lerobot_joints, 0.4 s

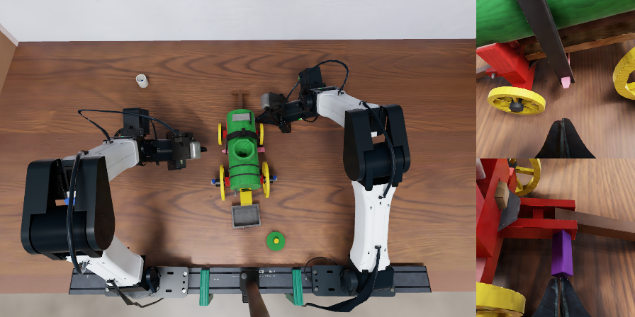R joints 10 141 94 -28 -59 -72, 454 -37 27, 1 87 -50, 100 -1 2, 0. L joints 5 107 49 -15 59 89, 336 130 78, 21 -83 -51, -95 -7 -29, 0. Camera 56 27 794, 34 0 -94, 0 -100 0
{"right_j1.pos": 9.6, "right_j2.pos": 140.8, "right_j3.pos": 94.2, "right_j4.pos": -27.5, "right_j5.pos": -58.6, "right_j6.pos": -72.2, "right_grip.pos": 0, "left_j1.pos": 4.7, "left_j2.pos": 107.3, "left_j3.pos": 49.3, "left_j4.pos": -14.8, "left_j5.pos": 58.5, "left_j6.pos": 88.6, "left_grip.pos": 0}

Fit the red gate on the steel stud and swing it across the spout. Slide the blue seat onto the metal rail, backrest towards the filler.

{"right_j1.pos": 6.8, "right_j2.pos": 140.6, "right_j3.pos": 96.0, "right_j4.pos": -33.9, "right_j5.pos": -59.0, "right_j6.pos": -78.0, "right_grip.pos": 0, "left_j1.pos": 4.7, "left_j2.pos": 107.3, "left_j3.pos": 49.3, "left_j4.pos": -14.8, "left_j5.pos": 58.5, "left_j6.pos": 88.6, "left_grip.pos": 0}
